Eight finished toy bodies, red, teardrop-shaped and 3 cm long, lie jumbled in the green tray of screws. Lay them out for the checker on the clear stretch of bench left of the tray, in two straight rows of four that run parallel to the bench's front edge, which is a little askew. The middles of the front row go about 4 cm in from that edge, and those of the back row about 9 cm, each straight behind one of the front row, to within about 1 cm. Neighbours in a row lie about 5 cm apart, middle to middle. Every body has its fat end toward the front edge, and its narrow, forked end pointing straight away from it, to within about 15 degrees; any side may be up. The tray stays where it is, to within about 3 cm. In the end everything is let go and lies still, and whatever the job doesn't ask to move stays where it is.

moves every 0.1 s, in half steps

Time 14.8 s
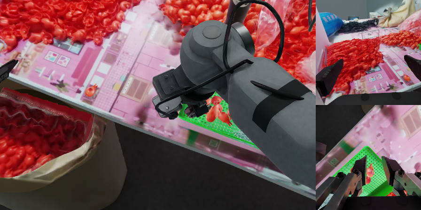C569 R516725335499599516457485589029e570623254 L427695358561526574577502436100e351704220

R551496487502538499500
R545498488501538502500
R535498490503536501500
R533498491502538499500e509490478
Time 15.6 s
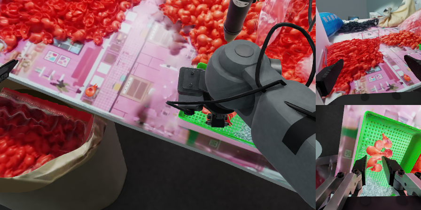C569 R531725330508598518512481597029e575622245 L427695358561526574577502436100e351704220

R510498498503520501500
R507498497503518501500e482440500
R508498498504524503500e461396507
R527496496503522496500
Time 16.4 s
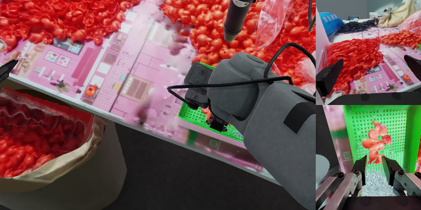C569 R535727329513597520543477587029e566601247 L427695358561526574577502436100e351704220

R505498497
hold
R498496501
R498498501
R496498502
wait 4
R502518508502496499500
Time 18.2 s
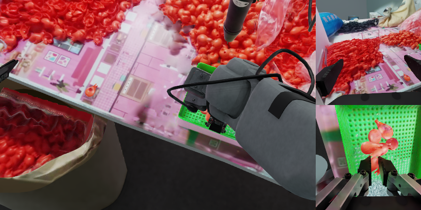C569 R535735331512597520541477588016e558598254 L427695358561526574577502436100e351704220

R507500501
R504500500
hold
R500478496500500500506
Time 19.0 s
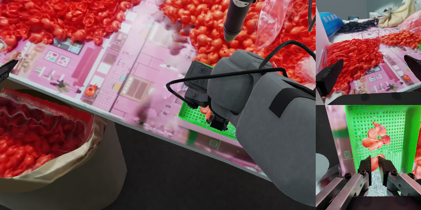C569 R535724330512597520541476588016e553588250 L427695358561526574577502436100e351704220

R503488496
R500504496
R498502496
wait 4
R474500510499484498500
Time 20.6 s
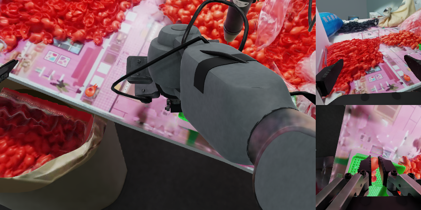C569 R510723339510597521497479598015e539588263 L427695358561526574577502436100e351704220

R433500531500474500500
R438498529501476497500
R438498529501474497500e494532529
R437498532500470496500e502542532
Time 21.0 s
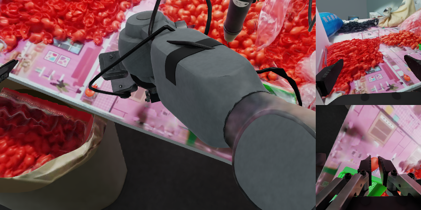C569 R498723345508597523477480595015e536593268 L427695358561526574577502436100e351704220

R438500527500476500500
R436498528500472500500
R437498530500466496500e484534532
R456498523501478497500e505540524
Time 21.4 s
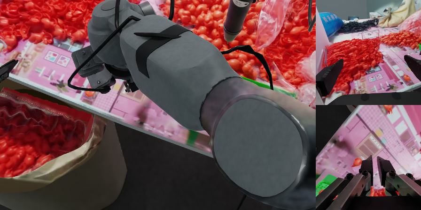C569 R486723350506597523457481588012e533598274 L427695358561526574577502436100e351704220

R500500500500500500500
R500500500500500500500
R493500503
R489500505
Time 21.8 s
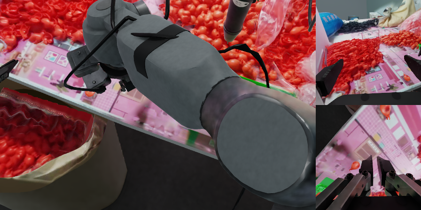C569 R485723350505597523456481588012e534601275 L427695358561526574577502436100e351704220

hold
hold
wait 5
R513504499494512505518
R527508496486524509518
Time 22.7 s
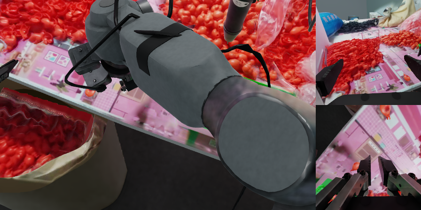C569 R486724349504598520461483591021e535602275 L427695358561526574577502436100e351704220

R537510498485532509512e543546502
R536512501485532509500e546554503
R529514500484530512500
R530510499485530509500
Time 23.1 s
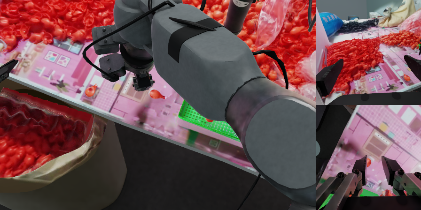C569 R492726348501600507483493598028e541611276 L427695358561526574577502436100e351704220

R523504502492520506500
R521506501493516503500e516526501
R521508497488520503500e515532504
R521508501489520505500
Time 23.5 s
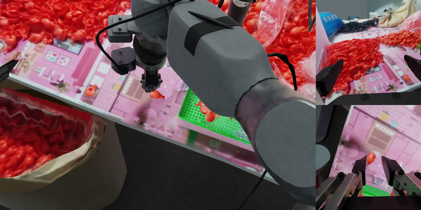C569 R496728347498600500496500600028e543615277 L427695358561526574577502436100e351704220

R512502503495512503500
R512502501496510502500
R513504499495512503500
R517506499492514502500
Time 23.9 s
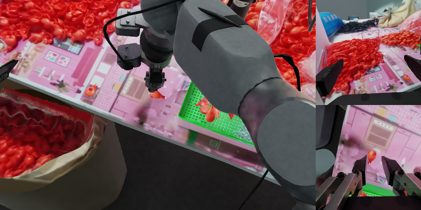C569 R498728346497600496504504600028e544617277 L427695358561526574577502436100e351704220

R517506499492514502500
R515506499494512501500
R508504498496506502500
hold
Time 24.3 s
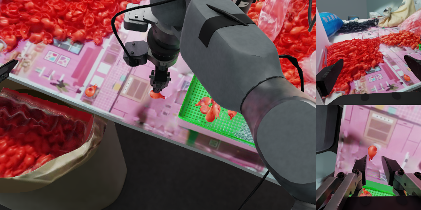C569 R500729346496600493509508599028e544619278 L427695358561526574577502436100e351704220

hold
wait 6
R496520500499504498500
R490540498499506498500
R489544494
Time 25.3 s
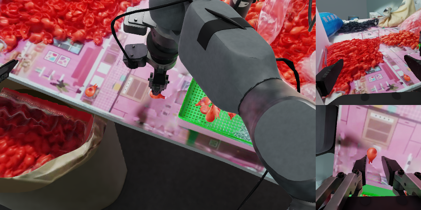C569 R500734346496600493512508599028e544621278 L427695358561526574577502436100e351704220

R490534493
R494522496
R496514497
R497508499500500500482
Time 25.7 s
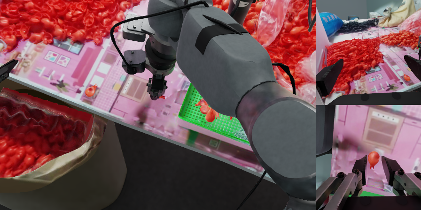C569 R499738345495600492513508599026e544623279 L427695358561526574577502436100e351704220

R498504501500500500483
R498500501500500500488
R498500501500500500494
R497500499500500500494
R497500499500500500494
R498482501500500500504
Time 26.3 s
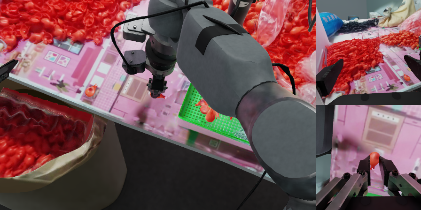C569 R499738345495600492513509599018e544623279 L427695358561526574577502436100e351704220

R501466502
R503456505
R504454505
R504472503
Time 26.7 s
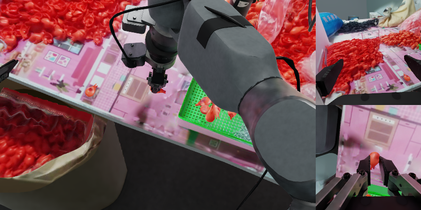C569 R499730346495600492513509599018e544620278 L427695358561526574577502436100e351704220

R502490504
hold
hold
R504488498502482499500
R508478498503466496500
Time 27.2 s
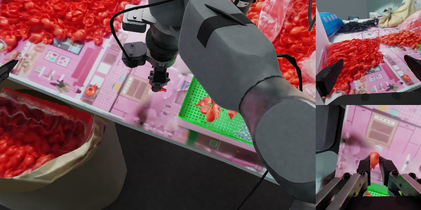C569 R500729346496600492504508600018e543618278 L427695358561526574577502436100e351704220

R505482502506432499500
R501494502509402505500
R511504495507424501500
R515506489503454496500
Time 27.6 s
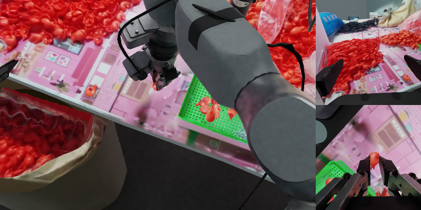C569 R501728346499600496451503587018e542617278 L427695358561526574577502436100e351704220

R510512489503462496500
R508516494503462496500e504510500
R505518496502460495500e502514504
R500518496501460497500
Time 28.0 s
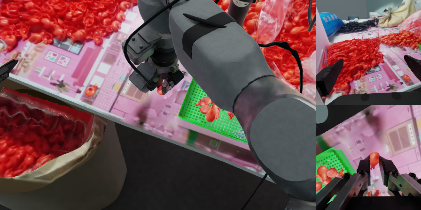C569 R504731346503600498428503570018e542618278 L427695358561526574577502436100e351704220

R496516497501462497500
R497516499500462496500
R497516499500460496500
R499518498500460496500
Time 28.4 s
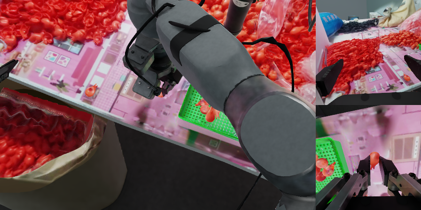C569 R503734347506600500411505546018e541619280 L427695358561526574577502436100e351704220

R501516497500462496500e506526504
R498516496500464496500e509532505
R492512497498478501500
R495510498498492501500
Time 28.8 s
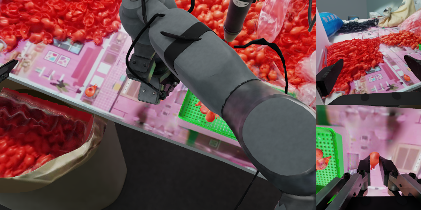C569 R503736347508600501404508527018e541623281 L427695358561526574577502436100e351704220

R499512503
R498510501
R500506500e508518498
Re510514498
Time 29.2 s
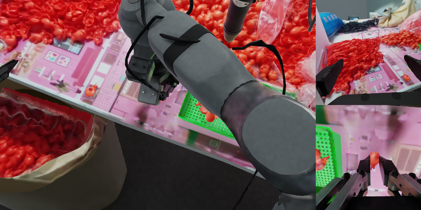C569 R503738347509600500404508526018e541625281 L427695358561526574577502436100e351704220

hold
hold
hold
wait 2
R501498502500500500514
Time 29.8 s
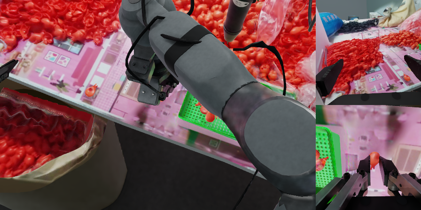C569 R503738347508600501404508527019e542626281 L427695358561526574577502436100e351704220

R500498500500500500512
R500496500500500500509
R499496498
R496474500
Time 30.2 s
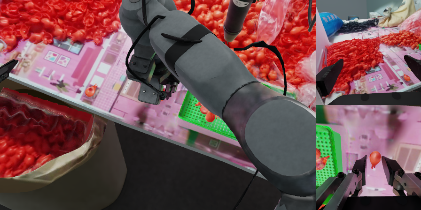C569 R503737347508600500404508527029e542625280 L427695358561526574577502436100e351704220

R494452501
R512438503503506501500
R530436499503510501500
R553458495502512499500
